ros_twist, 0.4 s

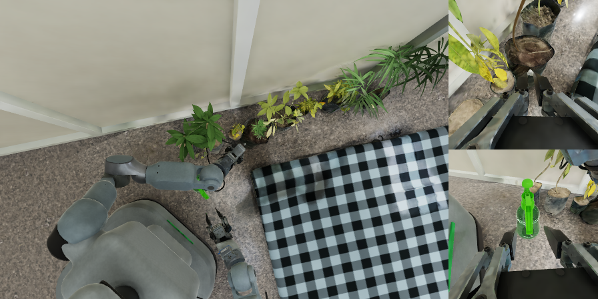R 208 -50 283, 25 75 -62, 95 -32 0, 45. L 532 36 191, 70 -3 -71, -6 -100 -2, 10. Camera 380 15 1441, 6 6 -100, 65 -76 -1

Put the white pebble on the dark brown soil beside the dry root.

right_twist: {linear: {x: 0.000, y: 0.000, z: 0.000}, angular: {x: 0.00, y: 0.00, z: 0.00}}
right_gripper: {position: 0.045}
left_twist: {linear: {x: 0.087, y: -0.035, z: -0.066}, angular: {x: -0.05, y: -0.07, z: -0.05}}
left_gripper: {position: 0.005}
